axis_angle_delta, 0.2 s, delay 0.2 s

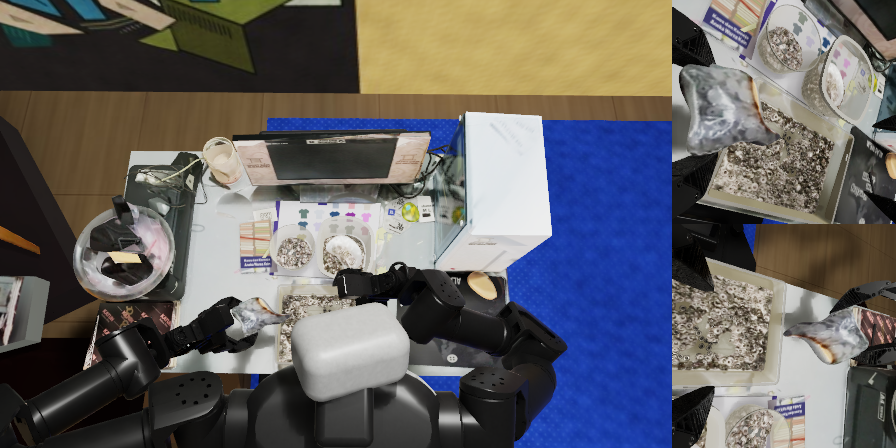R 249 19 188, -7 60 -80, 99 12 0, 92. L 217 231 157, 33 -54 -78, -89 -46 -6, 74. Camera 56 12 1381, 32 0 -95, 1 -100 0

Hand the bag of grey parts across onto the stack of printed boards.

right position: 0.0 0.0 0.0; rotation: -0.97 -0.23 0.08 0.1; gripper: 9.2
left position: -1.3 6.1 -1.3; rotation: -0.19 -0.13 0.97 9.9; gripper: 6.4
